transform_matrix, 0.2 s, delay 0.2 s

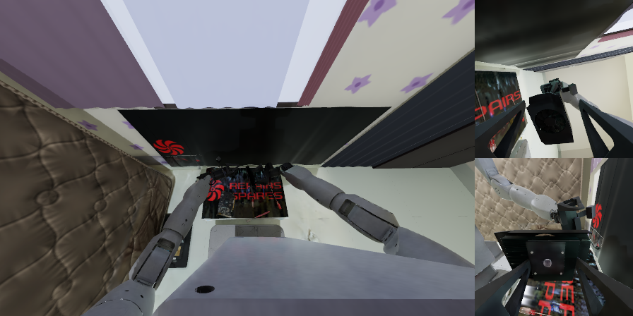R 445 -41 246, -22 97 -5, 97 21 -10, 75. L 497 67 269, 37 -93 2, -19 -6 98, 89. Base. Camera 159 62 1027, 47 0 -88, 0 -100 0
right matrix: 0.091 0.971 -0.220 0.445 0.069 0.214 0.974 -0.041 0.994 -0.104 -0.047 0.246; gripper: 0.075
left matrix: 0.907 -0.195 0.373 0.497 0.368 -0.060 -0.928 0.067 0.203 0.979 0.017 0.269; gripper: 0.089
base: 0.000 0.000 0.000

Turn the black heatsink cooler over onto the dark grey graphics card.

right matrix: 0.103 0.971 -0.215 0.443 0.015 0.215 0.977 -0.038 0.995 -0.104 0.008 0.248; gripper: 0.034
left matrix: 0.908 -0.190 0.374 0.495 0.374 -0.035 -0.927 0.052 0.189 0.981 0.039 0.270
